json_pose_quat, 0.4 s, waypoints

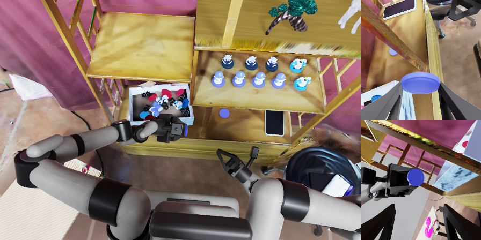R 288 -99 146, 62 77 16, 38 -11 -92, 56. L 358 44 174, 19 -78 -60, -93 4 -36, 42. Camera -28 40 1135, 41 1 -91, 6 -100 1
{"right": {"position": [0.288, -0.099, 0.146], "rotation": [0.658, -0.640, 0.096, -0.384], "gripper": 0.056}, "left": {"position": [0.358, 0.044, 0.174], "rotation": [0.188, 0.557, -0.698, 0.409], "gripper": 0.042}}

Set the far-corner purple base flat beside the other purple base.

{"right": {"position": [0.278, -0.078, 0.156], "rotation": [0.693, -0.604, 0.120, -0.375], "gripper": 0.057}, "left": {"position": [0.328, 0.012, 0.176], "rotation": [0.234, 0.535, -0.665, 0.466], "gripper": 0.037}}
